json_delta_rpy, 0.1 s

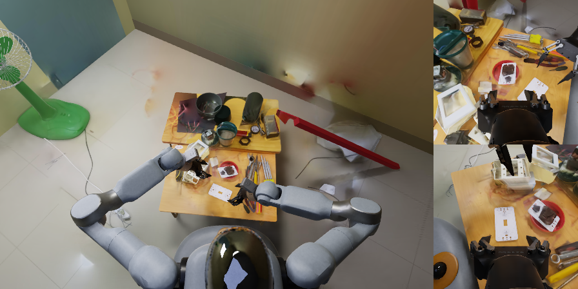R 391 -37 65, 27 46 -85, 87 -50 0, 84. L 493 80 142, 17 -51 -84, -95 -30 -2, 66. Camera -20 40 1352, 48 0 -88, -2 -100 -1

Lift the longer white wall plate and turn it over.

{"right": {"position": {"x": 1.1, "y": 1.0, "z": -0.7}, "rotation": {"roll": -0.2, "pitch": -0.2, "yaw": 0.4}}, "left": {"position": {"x": 1.8, "y": -2.6, "z": 0.1}, "rotation": {"roll": 0.2, "pitch": 0.1, "yaw": -0.2}}}
